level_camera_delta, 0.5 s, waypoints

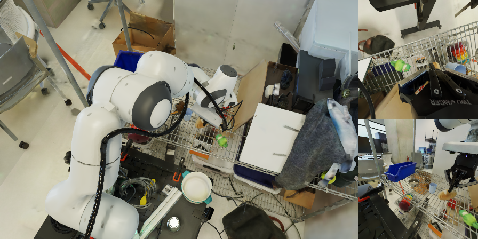R 126 1021 578, -16 98 -9, -81 -8 58, 0. Camera 1096, 0 86 51, 100 0 0

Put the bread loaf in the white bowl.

R502504527508507498543
